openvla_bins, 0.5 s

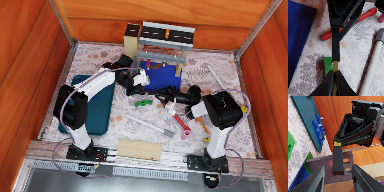R 70 -11 920, -98 -18 8, 6 -64 -76, 36. L -3 -17 913, 69 44 58, 4 78 -63, 6. Camera 940, 2 -47 -88

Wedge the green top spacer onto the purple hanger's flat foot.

119 126 128 128 128 128 103 128 128 128 128 128 128 0
